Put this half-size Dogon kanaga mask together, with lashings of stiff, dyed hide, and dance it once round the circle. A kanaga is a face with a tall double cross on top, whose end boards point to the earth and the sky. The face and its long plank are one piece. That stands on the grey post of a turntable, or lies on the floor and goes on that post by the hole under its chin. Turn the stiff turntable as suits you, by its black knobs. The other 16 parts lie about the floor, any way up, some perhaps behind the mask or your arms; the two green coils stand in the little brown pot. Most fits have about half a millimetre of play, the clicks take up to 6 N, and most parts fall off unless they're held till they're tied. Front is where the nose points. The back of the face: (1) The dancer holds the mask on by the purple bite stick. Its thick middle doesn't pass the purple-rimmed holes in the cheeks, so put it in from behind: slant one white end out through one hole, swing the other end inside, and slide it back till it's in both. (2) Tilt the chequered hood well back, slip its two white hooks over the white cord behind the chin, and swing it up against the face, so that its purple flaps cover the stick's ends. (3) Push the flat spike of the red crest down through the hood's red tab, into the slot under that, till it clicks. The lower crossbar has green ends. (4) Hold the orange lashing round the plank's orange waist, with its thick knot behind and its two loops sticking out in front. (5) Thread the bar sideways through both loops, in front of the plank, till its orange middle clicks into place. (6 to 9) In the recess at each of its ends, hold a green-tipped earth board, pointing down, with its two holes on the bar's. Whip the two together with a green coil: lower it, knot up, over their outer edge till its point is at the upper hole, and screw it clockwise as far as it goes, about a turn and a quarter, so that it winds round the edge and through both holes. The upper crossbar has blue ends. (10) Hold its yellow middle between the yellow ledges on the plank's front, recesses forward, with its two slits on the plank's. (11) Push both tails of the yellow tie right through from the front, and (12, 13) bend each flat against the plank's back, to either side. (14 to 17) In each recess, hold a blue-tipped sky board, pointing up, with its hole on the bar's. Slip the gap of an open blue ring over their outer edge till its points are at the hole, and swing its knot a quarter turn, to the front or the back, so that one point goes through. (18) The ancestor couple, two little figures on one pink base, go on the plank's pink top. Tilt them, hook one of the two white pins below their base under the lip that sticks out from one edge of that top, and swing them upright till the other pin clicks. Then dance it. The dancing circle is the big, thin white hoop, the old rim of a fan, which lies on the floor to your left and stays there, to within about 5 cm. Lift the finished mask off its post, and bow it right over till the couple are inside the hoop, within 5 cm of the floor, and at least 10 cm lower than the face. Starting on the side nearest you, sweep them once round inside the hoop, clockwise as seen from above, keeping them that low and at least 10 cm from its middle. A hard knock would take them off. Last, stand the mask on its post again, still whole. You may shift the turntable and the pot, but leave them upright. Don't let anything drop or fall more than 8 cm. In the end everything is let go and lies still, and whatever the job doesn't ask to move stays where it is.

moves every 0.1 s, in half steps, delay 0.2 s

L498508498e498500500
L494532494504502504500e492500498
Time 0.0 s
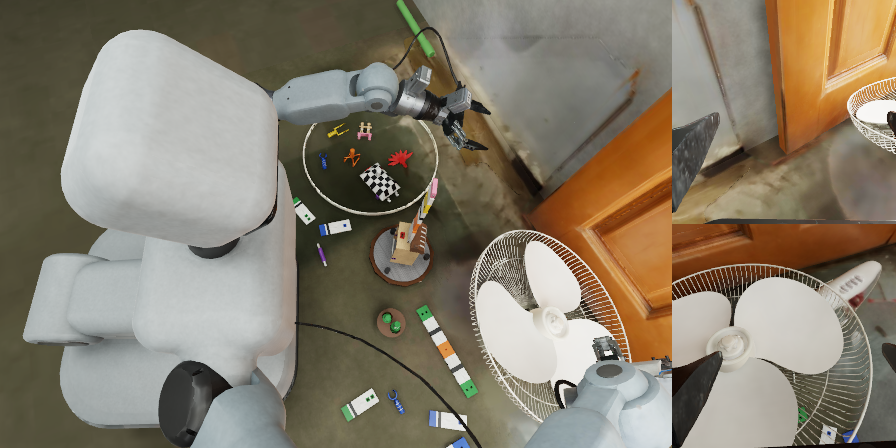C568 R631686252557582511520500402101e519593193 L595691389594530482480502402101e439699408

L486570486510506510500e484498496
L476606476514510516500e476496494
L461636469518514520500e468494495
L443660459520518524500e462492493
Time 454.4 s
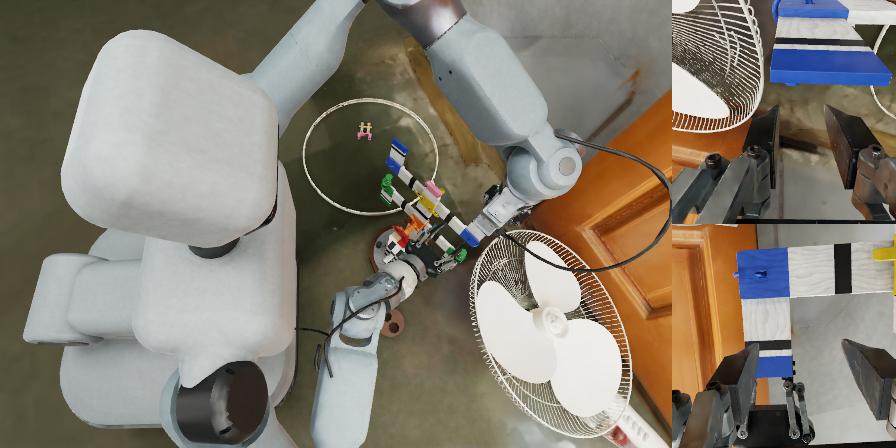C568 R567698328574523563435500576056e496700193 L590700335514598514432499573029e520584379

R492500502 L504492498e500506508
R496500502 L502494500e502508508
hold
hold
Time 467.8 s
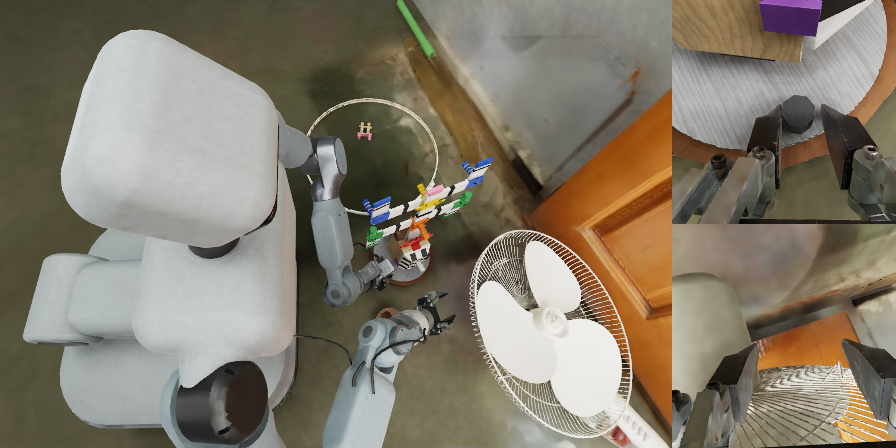C568 R577753298568562539470476592057e495693185 L547815335554576536554501416025e488712383

L520496492498494498500
L516494494
L506494498
L498494500
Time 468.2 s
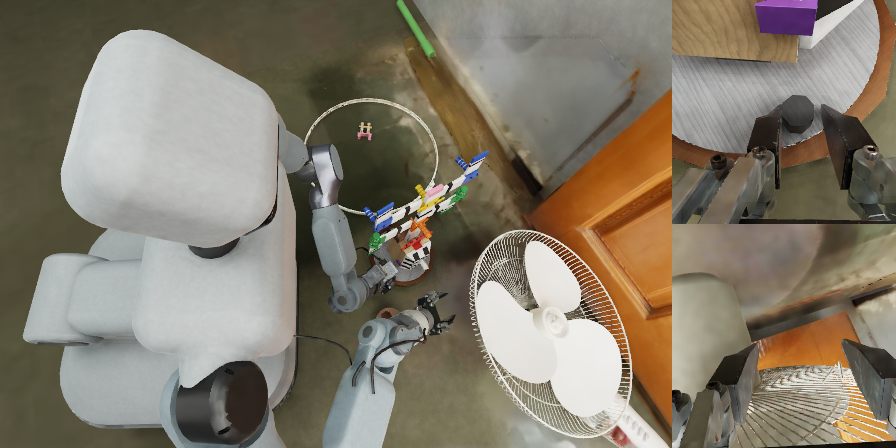C568 R577753298568562539470476592057e495693185 L549815334552576539559501419025e486715380

L482474488e464510505
L466458479e454512505
L451450467
L455442465
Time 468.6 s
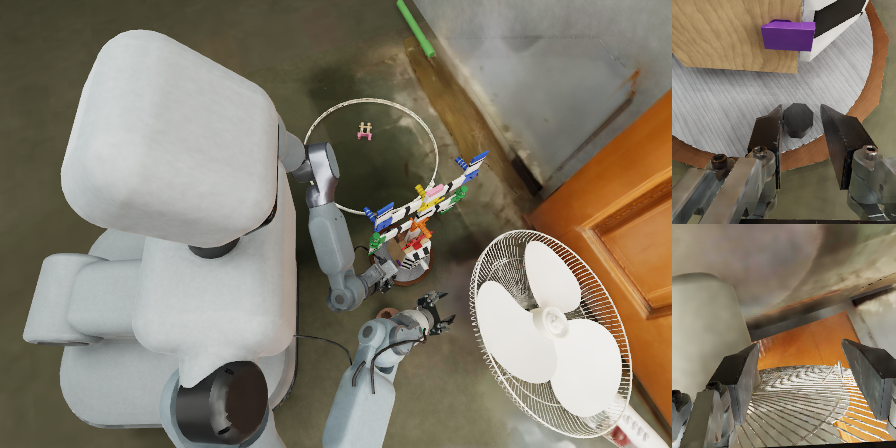C568 R577753298568562539470476592057e495693185 L548811333553575539558500419025e482715381

L476464474e468510497
L488490486e476508494
hold
hold
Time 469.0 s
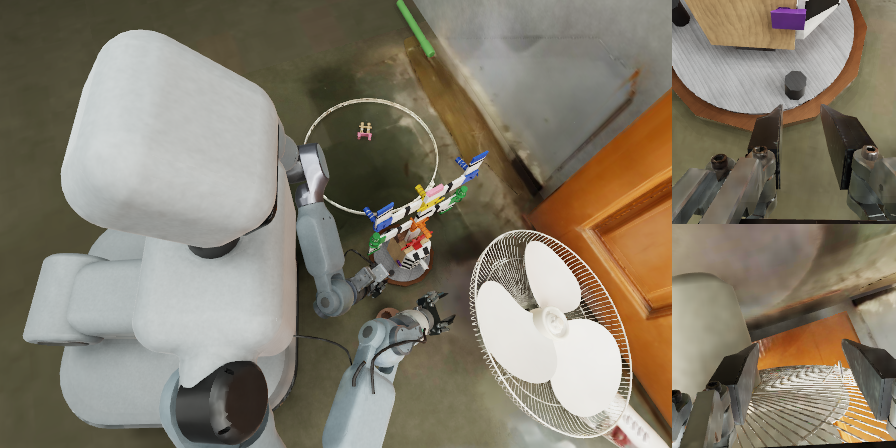C568 R577753298568562539470476592057e495693185 L540803328553576538558500419025e477717381

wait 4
L496504494498498502500e496502496
L480512480490492506500e484506492
L455524461478484514500e468512487
L435530441466476523500e450516481
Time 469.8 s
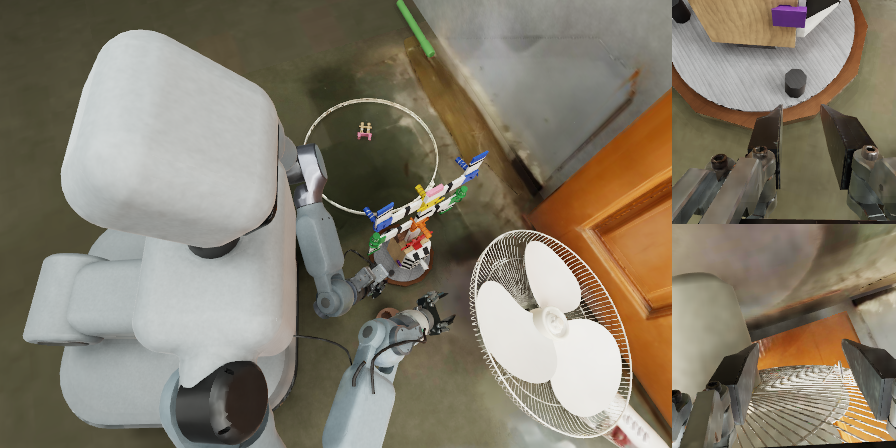C568 R577753298568562539470476592057e495693185 L540803327552577537560499420025e474717380

L423528423456468525500e436518475
L416524414450462527500e421516469
L412516408449454531500e411514464
L418504409447448531500e403508460
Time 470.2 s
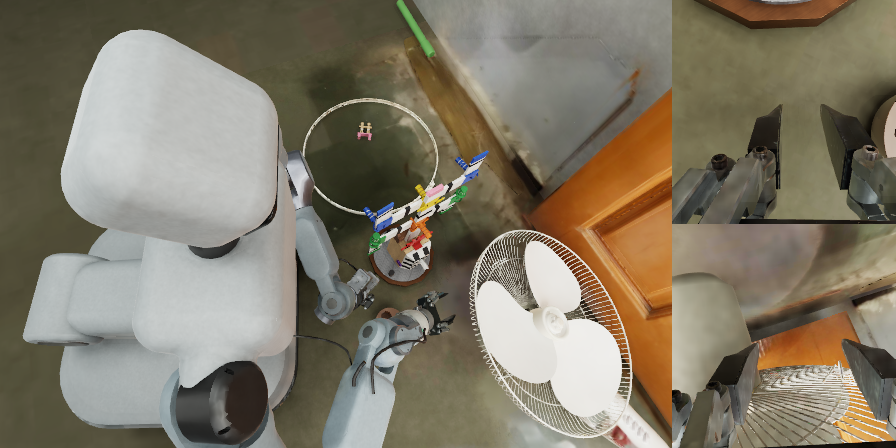C568 R577753298568562539470476592057e495693185 L526809314532592522575490434025e464720375

L430492415447442529500e397502460
L441486435448438527500e393494460
L457480453452434525500e395486460
L468480479460434523500e399480460
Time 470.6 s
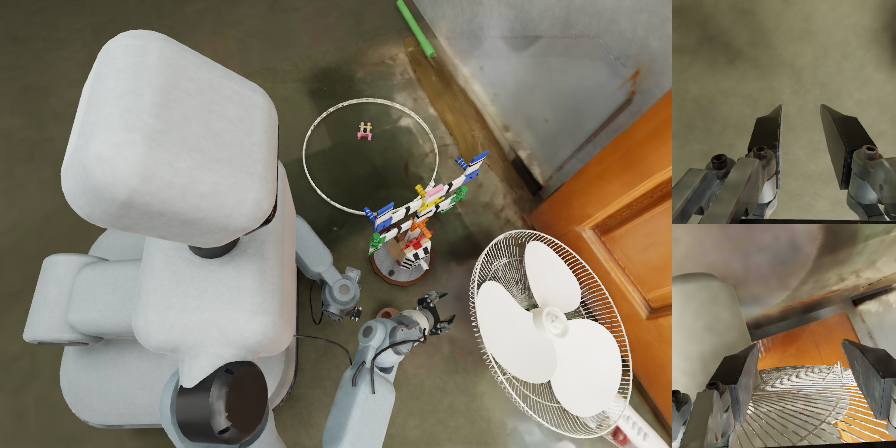C568 R577753298568562539470476592057e495693185 L509810295507599491595490472025e444722367

L480482498466436521500e407474460
L484486516472440519500e417472463
L489490532480446514500e429470469
L491494536486456512500e442472475
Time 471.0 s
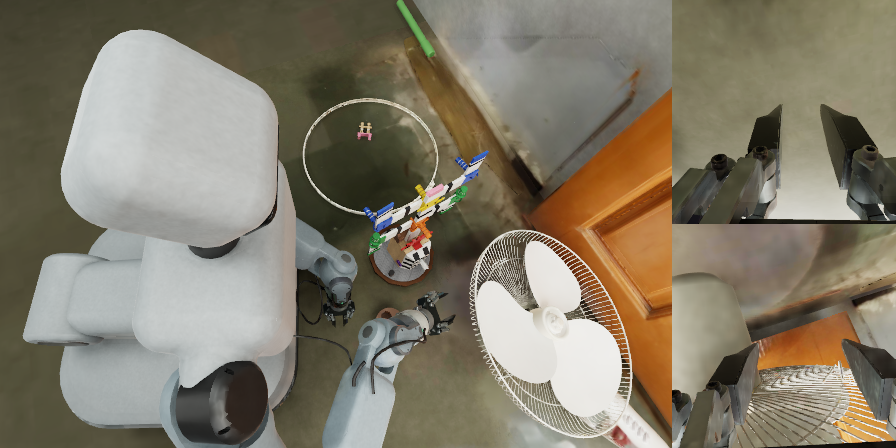C568 R577753298568562539470476592057e495693185 L503806290502593464598505519025e425718359

L493496532492468508500e460478483
L496498520496480504500e476486490
L496498508498492502500e490494496
hold
